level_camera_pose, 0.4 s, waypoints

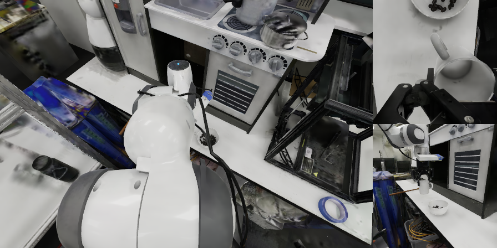R -13 717 450, 4 100 0, -52 2 -86, 70. Camera 857, 0 86 51, 100 0 0
R497679362504600500448502414070

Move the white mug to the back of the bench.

R490689368500600500462500408030
